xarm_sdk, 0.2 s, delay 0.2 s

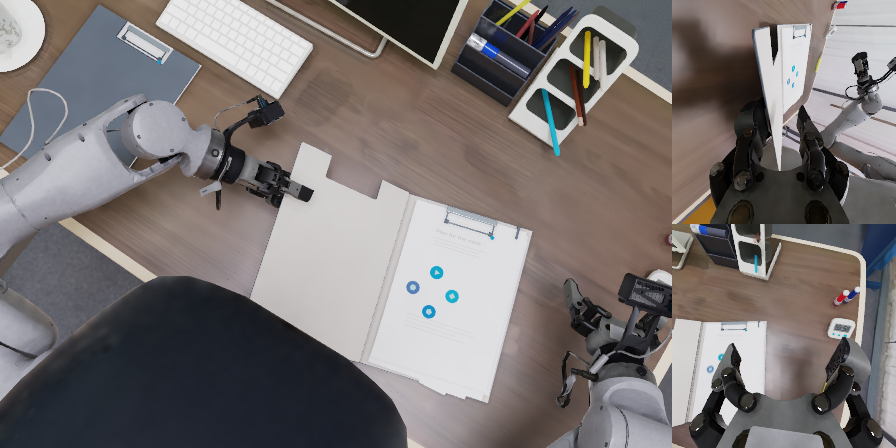R 454 -336 198, 77 23 -60, 26 -96 -3, 121. L 338 141 138, 23 -81 -55, 14 -53 84, 37. Camera 207 -16 1041, 13 9 -99, 54 -84 0
right.set_servo_cartesian([454.2, -336.1, 197.6, -177.5, -53.4, 13.4])
right.set_gripper_position(850)
left.set_servo_cartesian([337.7, 140.7, 137.7, 123.0, -0.4, 15.9])
left.set_gripper_position(258)

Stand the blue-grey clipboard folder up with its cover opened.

left.set_servo_cartesian([340.4, 131.5, 129.0, 126.0, -0.5, 15.9])
left.set_gripper_position(133)
